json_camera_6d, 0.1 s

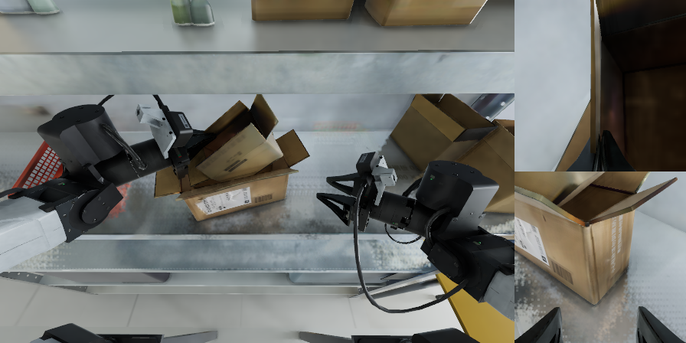R 153 38 416, -79 -26 56, 58 -63 52, 49. L -98 -72 393, 80 -40 44, 51 84 -17, 3. Camera 465, -1 -62 -78
{"right": {"position": [0.153, 0.038, 0.416], "rotation": [-0.216, -0.730, -0.648, 0.579, -0.631, 0.517], "gripper": 0.049}, "left": {"position": [-0.098, -0.072, 0.393], "rotation": [0.305, -0.358, -0.883, 0.511, 0.843, -0.166], "gripper": 0.003}}

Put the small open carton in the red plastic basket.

{"right": {"position": [0.153, 0.038, 0.416], "rotation": [-0.217, -0.729, -0.649, 0.579, -0.631, 0.516], "gripper": 0.049}, "left": {"position": [-0.106, -0.097, 0.352], "rotation": [0.072, -0.293, -0.953, 0.598, 0.778, -0.194], "gripper": 0.000}}
